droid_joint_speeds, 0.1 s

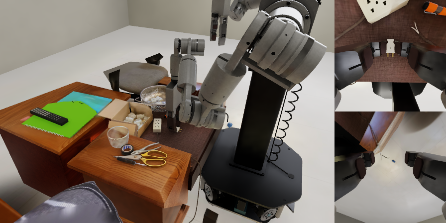R joints -29 53 -121 107 -102 133 11, 359 -439 333, -3 3 -100, 64 -76 -4, 101. L joints -113 -102 153 -96 -17 116 -73, 392 105 8, 0 0 -100, 1 -100 0, 26. Camera -14 1040 776, 36 -76 -54, -90 -44 1

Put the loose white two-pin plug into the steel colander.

[0.00, 0.00, 0.00, 0.00, 0.00, 0.00, 0.00, 0.00, 0.00, 0.00, 0.00, 0.00, 0.00, 0.00, 0.00, 0.74]
